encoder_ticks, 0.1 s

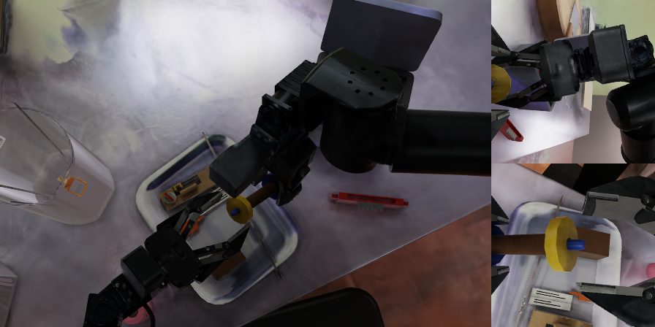R joints -50 -33 78 -102 7 33 81, 335 -51 102, -35 20 -91, 82 53 -20, 42. L joints 27 21 -13 -120 4 5 -45, 302 24 165, 41 -90 -18, -91 -41 0, 53. Camera 206 25 1006, 19 -5 -98, -26 -97 0
1476,1673,2935,888,2124,2422,2973,42,2359,2284,1901,680,2091,2102,1534,53

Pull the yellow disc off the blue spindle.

1476,1673,2935,888,2124,2422,2973,0,2351,2291,1886,689,2096,2098,1551,54
